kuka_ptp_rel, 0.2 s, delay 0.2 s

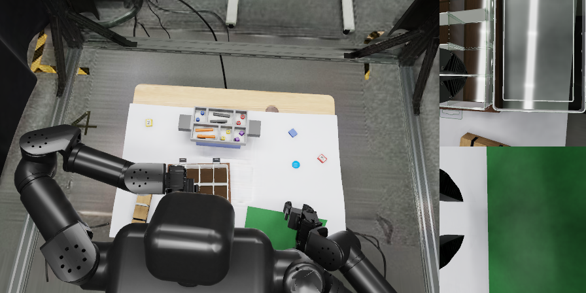R joints 71 -56 -33 -152 91 -29 52, 218 -316 48, 49 -7 -87, 13 99 0, 42. L joints -86 43 -111 -144 -30 19 -82, 241 66 93, 13 0 -99, -5 100 -1, 0. Camera 11 -47 1252, 32 0 -95, 5 -100 1

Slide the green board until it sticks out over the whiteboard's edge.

R: GRIP(41.5)
L: PTP_REL {A1 0.25, A2 -0.07, A3 0.10, A4 -0.01, A5 0.26, A6 0.37, A7 -0.02}
L: GRIP(0.0)
